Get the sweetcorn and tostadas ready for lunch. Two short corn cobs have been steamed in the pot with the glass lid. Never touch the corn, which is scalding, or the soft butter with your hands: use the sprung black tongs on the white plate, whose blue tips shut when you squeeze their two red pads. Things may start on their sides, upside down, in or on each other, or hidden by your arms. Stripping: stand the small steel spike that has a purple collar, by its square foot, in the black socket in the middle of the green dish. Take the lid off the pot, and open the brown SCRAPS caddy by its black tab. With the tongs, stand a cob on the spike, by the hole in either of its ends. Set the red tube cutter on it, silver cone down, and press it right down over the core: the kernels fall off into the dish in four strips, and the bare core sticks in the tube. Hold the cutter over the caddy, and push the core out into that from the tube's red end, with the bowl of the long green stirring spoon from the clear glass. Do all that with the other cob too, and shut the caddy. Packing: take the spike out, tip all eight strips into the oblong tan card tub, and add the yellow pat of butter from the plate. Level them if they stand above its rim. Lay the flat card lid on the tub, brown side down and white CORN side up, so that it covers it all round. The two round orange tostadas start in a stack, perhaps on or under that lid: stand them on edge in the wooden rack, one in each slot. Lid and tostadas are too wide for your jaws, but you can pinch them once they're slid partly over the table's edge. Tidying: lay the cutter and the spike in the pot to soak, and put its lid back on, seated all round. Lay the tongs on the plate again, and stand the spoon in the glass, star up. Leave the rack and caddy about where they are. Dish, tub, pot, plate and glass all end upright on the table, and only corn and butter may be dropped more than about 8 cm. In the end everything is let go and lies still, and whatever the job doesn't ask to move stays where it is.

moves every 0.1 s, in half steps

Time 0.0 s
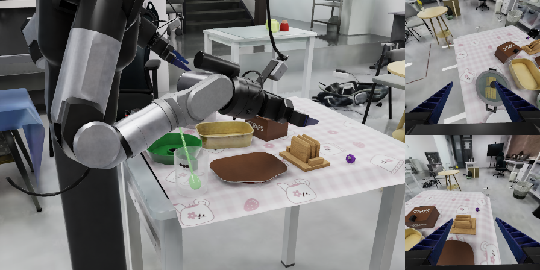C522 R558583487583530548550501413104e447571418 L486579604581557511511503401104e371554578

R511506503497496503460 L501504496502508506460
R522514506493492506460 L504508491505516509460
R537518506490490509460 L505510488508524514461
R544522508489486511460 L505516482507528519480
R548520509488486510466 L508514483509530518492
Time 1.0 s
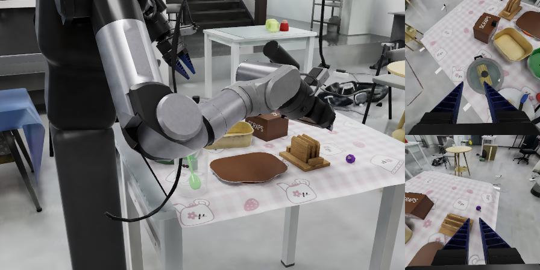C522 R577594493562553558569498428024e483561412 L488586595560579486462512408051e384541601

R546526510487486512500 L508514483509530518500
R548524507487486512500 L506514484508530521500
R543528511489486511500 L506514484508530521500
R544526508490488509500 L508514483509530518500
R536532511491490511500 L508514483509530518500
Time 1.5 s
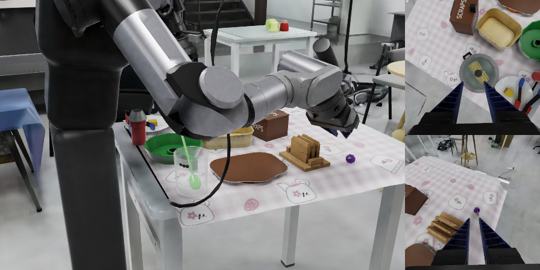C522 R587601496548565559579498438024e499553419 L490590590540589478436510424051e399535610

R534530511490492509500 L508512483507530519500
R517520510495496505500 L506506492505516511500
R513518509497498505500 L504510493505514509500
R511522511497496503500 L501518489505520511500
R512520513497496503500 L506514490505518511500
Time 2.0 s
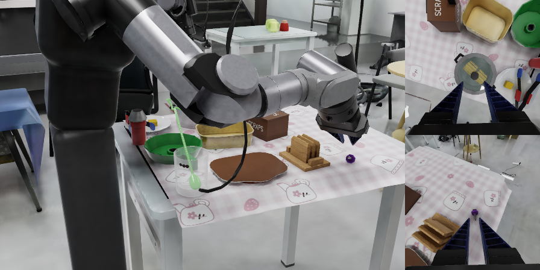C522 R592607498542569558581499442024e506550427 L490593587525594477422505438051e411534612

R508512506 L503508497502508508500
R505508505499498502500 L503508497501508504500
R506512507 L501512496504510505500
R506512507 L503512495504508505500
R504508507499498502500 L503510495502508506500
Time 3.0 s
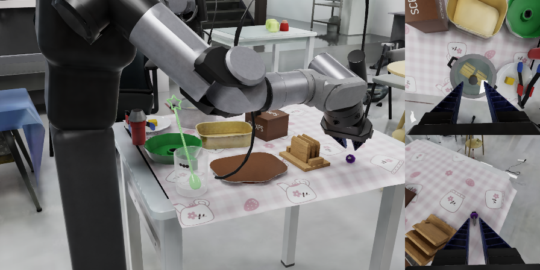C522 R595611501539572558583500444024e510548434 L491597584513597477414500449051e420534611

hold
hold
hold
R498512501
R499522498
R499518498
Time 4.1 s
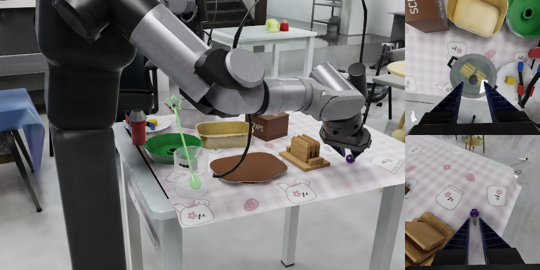C522 R595618500538572558583500445024e509549437 L491598585513597478414500450051e420534611

R502512499
R502506499
hold
R502496501
R502498501
hold
R502498499
R504496499
R504496499
R502496499
R502498499
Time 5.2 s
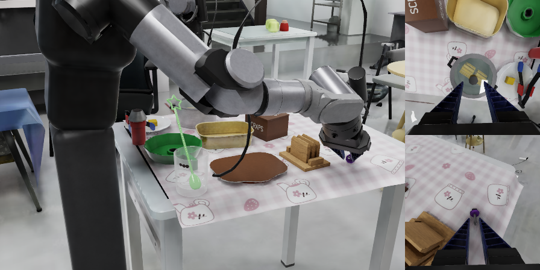C522 R595619501538572558583500445024e509549437 L491597585513597478414500450051e420534611

hold
hold
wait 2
R501500498500500500476
R501500498500500500476
R502498499500500500490
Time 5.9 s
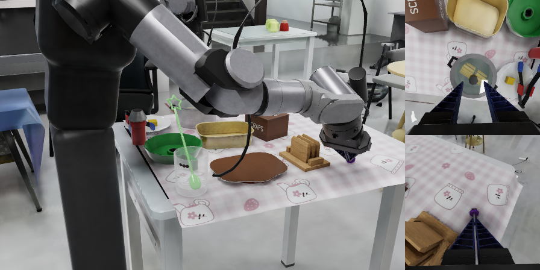C522 R595619500538572558583500445006e509549437 L491597585513597478414500450051e420534611

R501498502500500500495
R501498502500500500495
R501498502500500500495
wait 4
R500472500
R500444500
R502414499
R500398500
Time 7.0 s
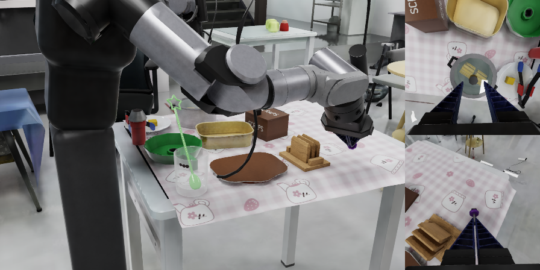C522 R595606500538573557583501444006e510547433 L491597585513597478414500450051e420534611

R502386501
R502384501
R502430501513524515495
R503478503527548536495
R498504501531554543495
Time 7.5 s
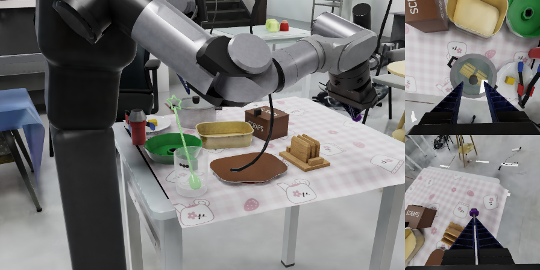C522 R595589501539572558566522428006e513542430 L491597585513597478414500450051e420534611

R502498499531554543495
R501500498529554544495
R501502498529556546495
R502498499517530524495
R502498499504506505495
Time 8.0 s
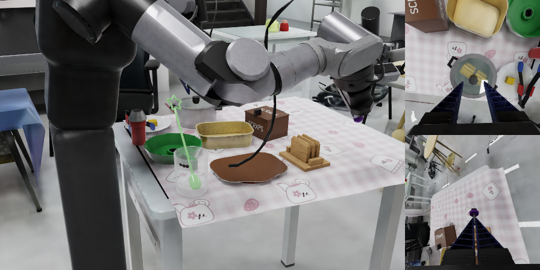C522 R595589500538572558522553418006e513544433 L491597585513597478414500450051e420534611

hold
hold
hold
R493500510501498502495e499502502
R470500540502494506495e501502510
R439498579501488512495e503500520
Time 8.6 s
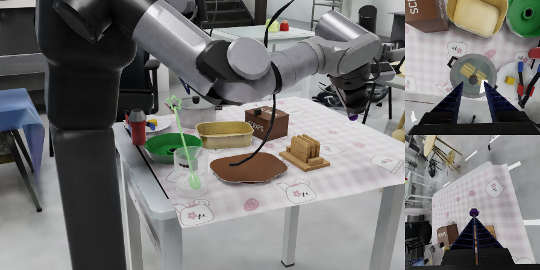C522 R591589506534573559522555419006e513543435 L491597585513597478414500450051e420534611

R403498614500480516495e507496531
R373498631498474521495e509494541
R338506633492470525495e509492547
R310510624487470527495e508490552
R287518601479466529495e507488556
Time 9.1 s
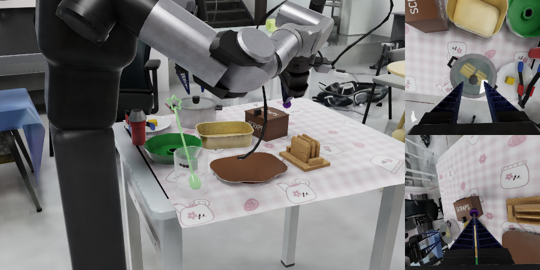C522 R551591537502582558526555421006e515541446 L491597585513597478414500450051e420534611

R276526569472466527495e507484560
R278532531465468522495e504484559
R286540494457468518495e500482558
R308540460454470513495e499480556
R336540434454474507495e497482549
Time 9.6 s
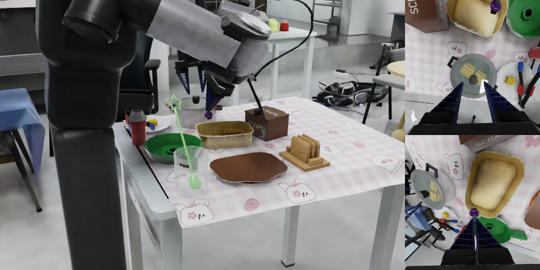C522 R496600538475594522538531413006e515537461 L491597585513597478414500450051e420534611

R367538417454478500495e495484543
R398532410458482497495e496484537
R427524419465484495495e495486528
R454516434474488495495e498490521
R474510460484494496495e497494511
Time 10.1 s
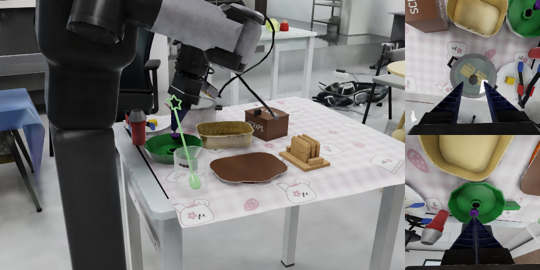C522 R476606519477597489549502413006e514534469 L491597585513597478414500450051e420534611

R491504484495498497495e499498504
R496500495
hold
hold
hold
R501510498
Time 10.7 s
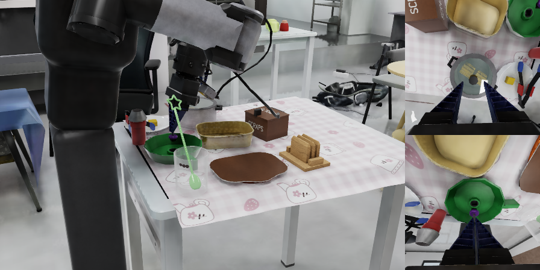C522 R475606518478597488550501414006e514534469 L491597585513597478414500450051e420534611

R501518498
R499518498
R498518499e501494504
R498520499e501494504
R503520497
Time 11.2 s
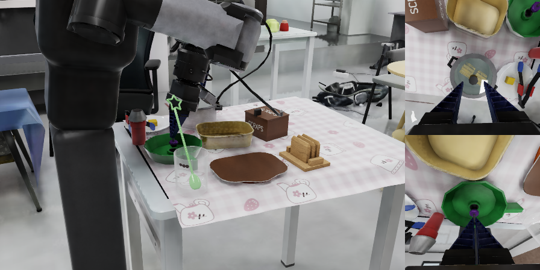C522 R475611518478597488550500414006e514534469 L491597585513597478414500450051e420534611

R502514499
R498512499
R496512499
R498512499
R498510501
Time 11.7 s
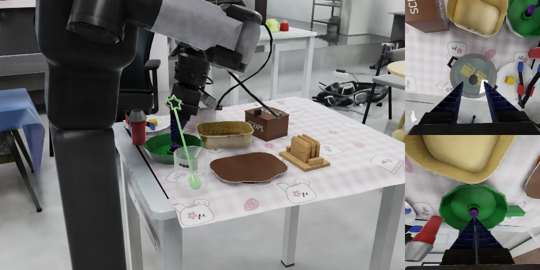C522 R476613518478597488550500413006e514535469 L491597585513597478414500450051e420534611

R496510501
R496512499
R498512499
R498512499
R498508499
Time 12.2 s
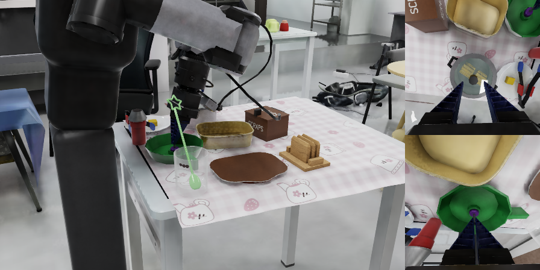C522 R476615518478597488550500413006e514535469 L491597585513597478414500450051e420534611

R498504499
R498502499
R498502499
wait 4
R498488499
R498474499
R499454502
R501444504
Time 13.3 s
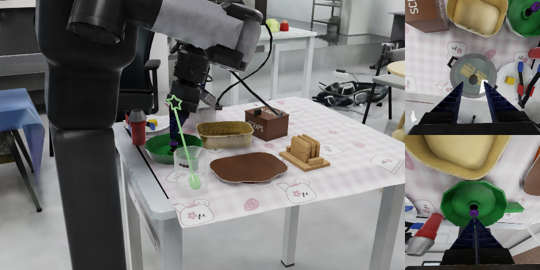C522 R475609517477597487550500413006e514534469 L491597585513597478414500450051e420534611

R501464504
R501488504
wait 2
R500506500
R500514500
R499520498
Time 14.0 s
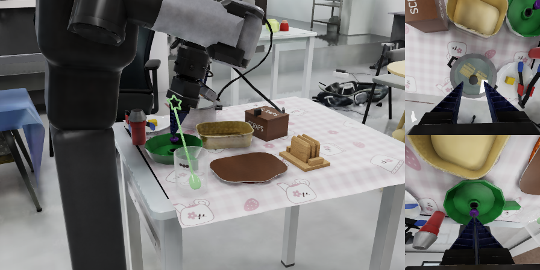C522 R475608518478597488550500413006e515532469 L491597585513597478414500450051e420534611

R498520499
R498520499
R498518499
R499516498
R499514498
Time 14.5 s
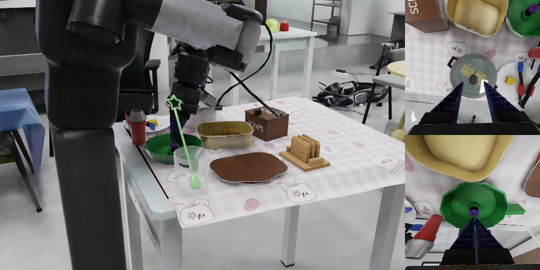C522 R475612518478597488550500413006e514534469 L491597585513597478414500450051e420534611

R498514499
R498514499
R498514501
R498510501e499496504
R498504501e501492504
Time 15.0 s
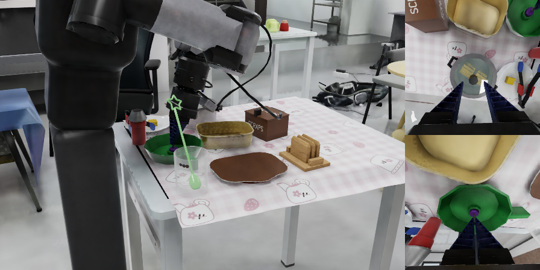C522 R475615518477597488550501414006e514535469 L491597585513597478414500450051e420534611

hold
hold
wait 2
R502500499498500501514
R502500499500500500514
R500500500500500500510
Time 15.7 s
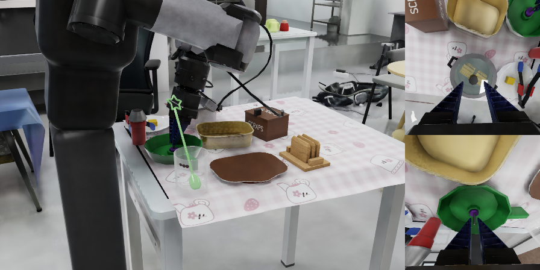C522 R475615517477597487550500413018e514534469 L491597585513597478414500450051e420534611

hold
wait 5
R505478503503498497500
R512458505507496494500
R533462520517490485500
R549480526525488478500
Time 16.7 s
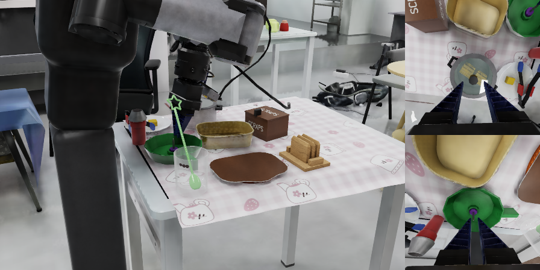C522 R480610520486599494554503416018e516530467 L491597585513597478414500450051e420534611

R551490527528486475500
R551494525526486476500
R549496526525486476500
R551496525525486476500
R548496524526486476500
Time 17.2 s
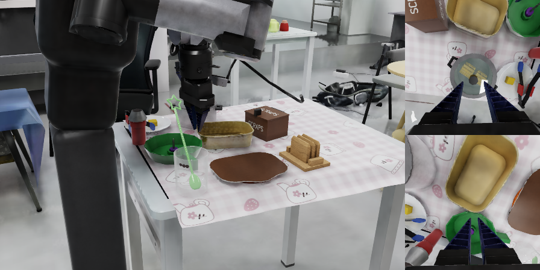C522 R494608528508598519565509425018e520527460 L491597585513597478414500450051e420534611

R550496523526486476500
R545498521525486478500
R545500521525486478500
R545500521523486477500
R545500521523486477500
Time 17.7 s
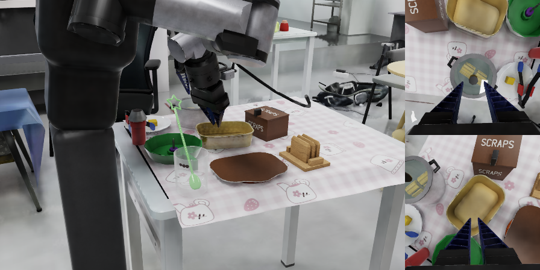C522 R508607535525587543576510436018e521527451 L491597585513597478414500450051e420534611

R545500521525486478500
R547502518525486478500
R545502519525486478500
R547502518523488477500
R546504514521490479500
